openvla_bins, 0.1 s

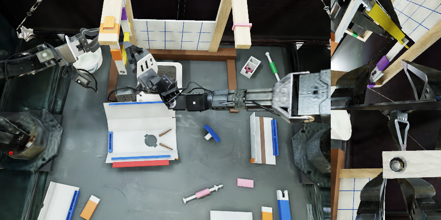R -109 -182 739, -64 -71 30, -3 -37 -93, 17. L -155 -214 691, 89 -41 18, -34 -34 88, 59. Camera 836, 0 -36 -93

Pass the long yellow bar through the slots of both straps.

128 127 129 128 128 128 11 128 128 128 128 128 128 255
